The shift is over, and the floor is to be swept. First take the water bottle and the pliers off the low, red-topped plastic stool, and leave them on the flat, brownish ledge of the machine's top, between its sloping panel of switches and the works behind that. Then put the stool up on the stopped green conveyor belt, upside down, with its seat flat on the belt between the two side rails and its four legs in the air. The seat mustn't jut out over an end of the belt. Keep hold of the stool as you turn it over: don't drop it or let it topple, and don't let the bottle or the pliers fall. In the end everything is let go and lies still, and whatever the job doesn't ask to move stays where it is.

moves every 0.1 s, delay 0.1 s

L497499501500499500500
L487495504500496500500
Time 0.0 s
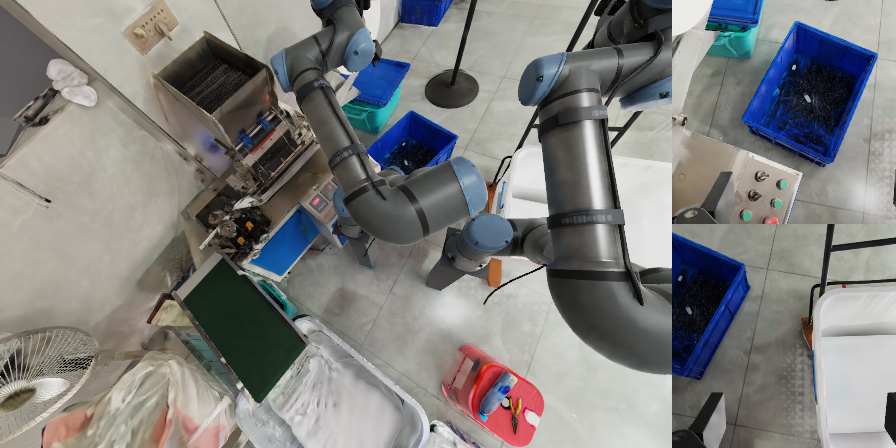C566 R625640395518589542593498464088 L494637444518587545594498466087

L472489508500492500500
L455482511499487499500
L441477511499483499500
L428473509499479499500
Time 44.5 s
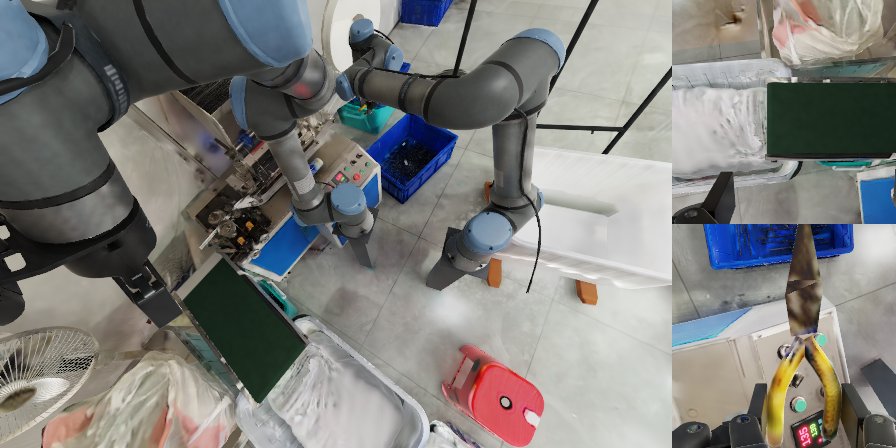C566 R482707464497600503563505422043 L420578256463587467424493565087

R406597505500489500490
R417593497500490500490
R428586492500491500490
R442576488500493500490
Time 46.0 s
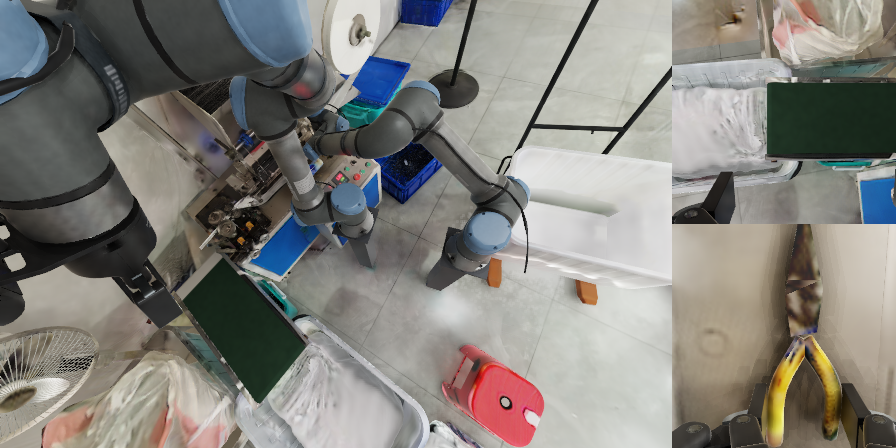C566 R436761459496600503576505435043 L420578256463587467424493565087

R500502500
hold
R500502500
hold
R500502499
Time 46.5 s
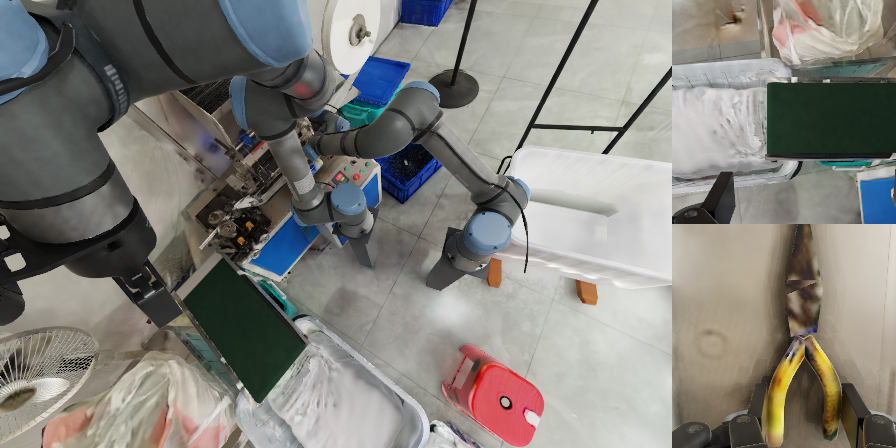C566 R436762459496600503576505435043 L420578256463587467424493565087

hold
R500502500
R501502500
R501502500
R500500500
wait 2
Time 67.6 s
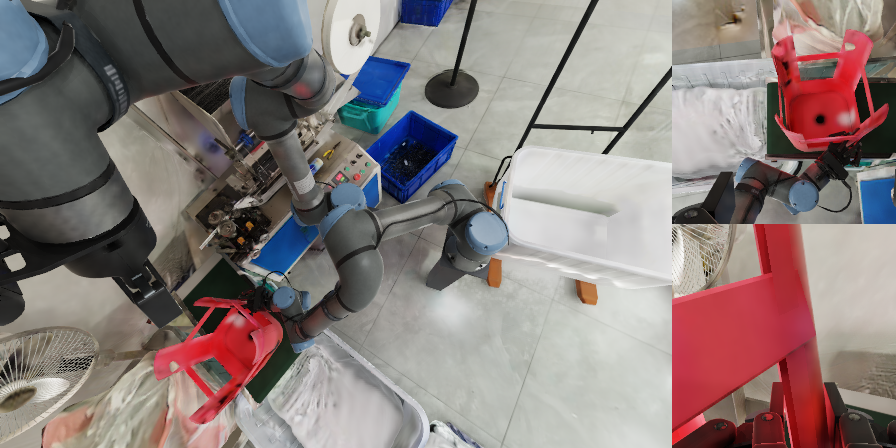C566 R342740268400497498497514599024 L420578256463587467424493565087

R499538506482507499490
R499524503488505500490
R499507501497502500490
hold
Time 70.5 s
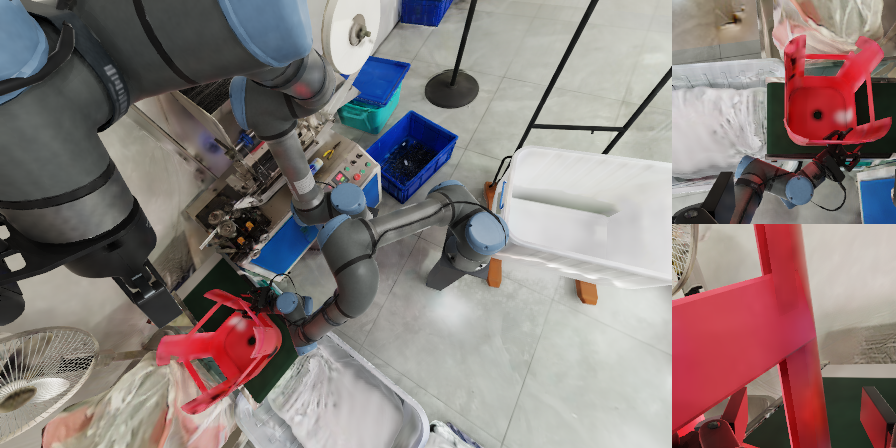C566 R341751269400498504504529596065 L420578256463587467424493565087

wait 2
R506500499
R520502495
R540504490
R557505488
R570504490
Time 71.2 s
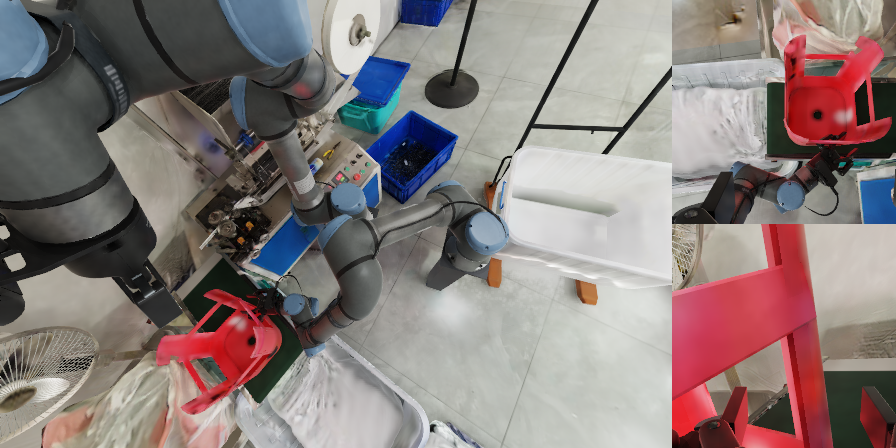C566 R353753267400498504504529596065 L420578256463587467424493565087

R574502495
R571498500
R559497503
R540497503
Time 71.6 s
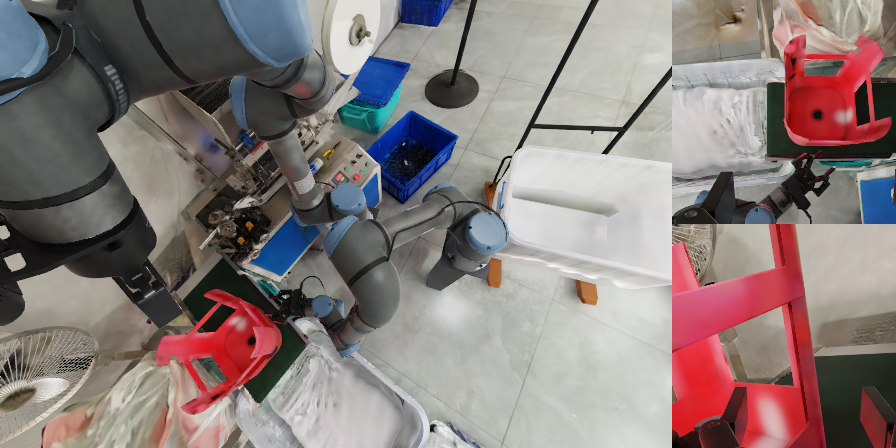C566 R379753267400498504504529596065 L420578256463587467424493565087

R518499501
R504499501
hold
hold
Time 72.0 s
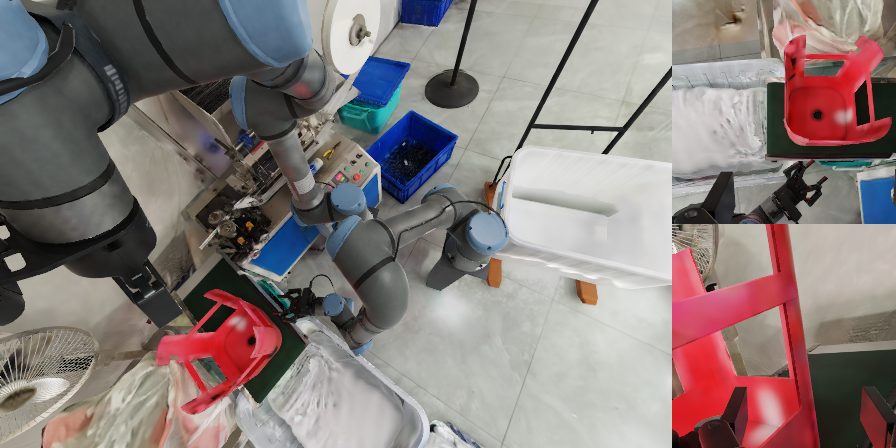C566 R384753267400498504503529596065 L420578256463587467424493565087

hold
hold
hold
hold
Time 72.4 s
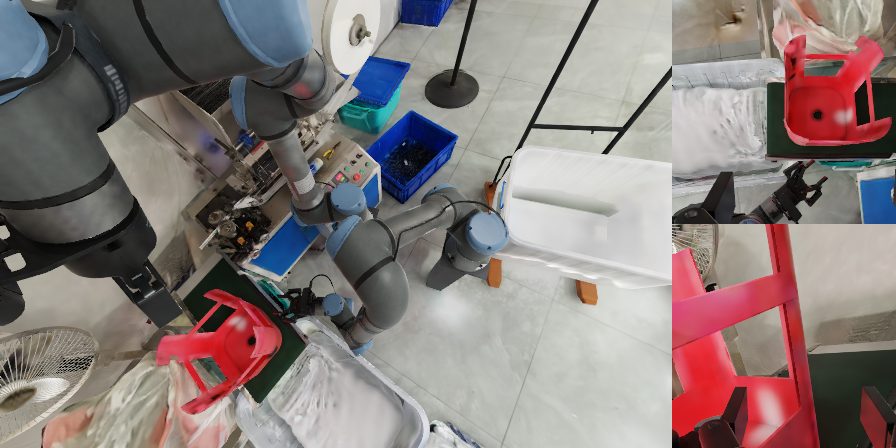C566 R384752267400498504503529596065 L420578256463587467424493565087

hold
hold
hold
hold
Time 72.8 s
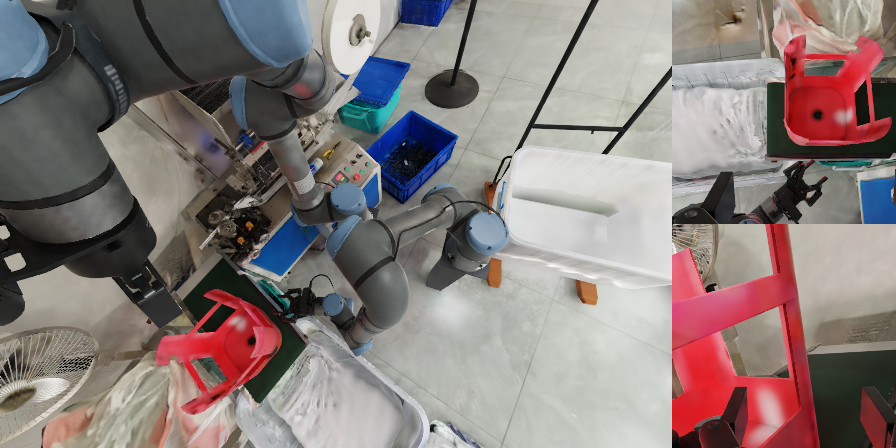C566 R384752267400498504503529596065 L420578256463587467424493565087

hold
hold
hold
hold
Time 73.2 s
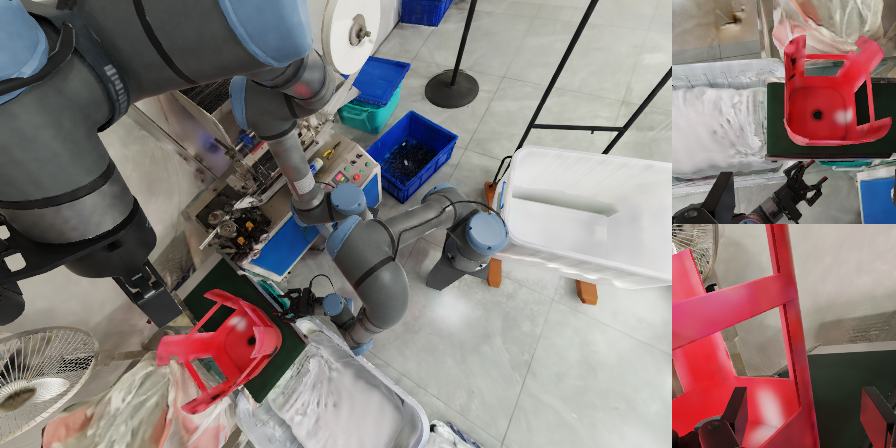C566 R384752267400498504503529596065 L420578256463587467424493565087

done
